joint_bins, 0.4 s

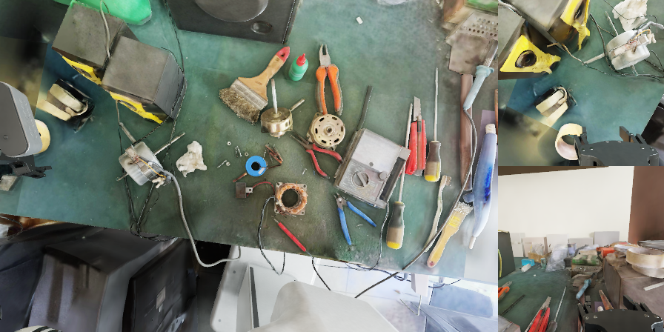R joints -10 122 -55 -104 -103 -61 118, 421 -330 148, 93 24 -27, 25 -97 0, 64. L joints 3 -50 67 59 111 100 -88, 157 646 141, 1 13 -99, -82 -56 -8, 64. Camera 235 240 692, 5 0 -100, 31 -95 2

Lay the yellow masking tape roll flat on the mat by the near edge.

128 128 128 128 128 128 128 255 122 130 140 118 138 120 145 255
